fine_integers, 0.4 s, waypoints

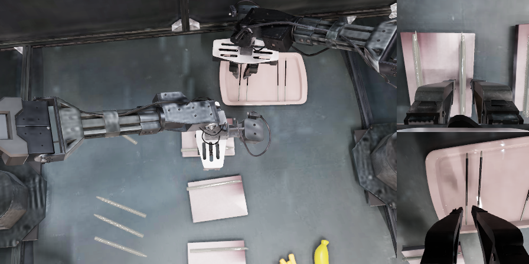R 261 -126 42, 0 1 -100, -19 -98 -1, 9. L 83 -22 24, 0 0 -100, -100 5 0, 20. Camera -184 14 937, 32 -2 -95, -10 -100 -1
26106,-12588,4213,-31212,2961,65,939,8296,-2219,2423,-21686,22694,-51,1951

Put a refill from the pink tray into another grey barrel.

26048,-12539,2134,-31255,2926,81,928,8392,-1854,5465,-22370,21999,-25,2022
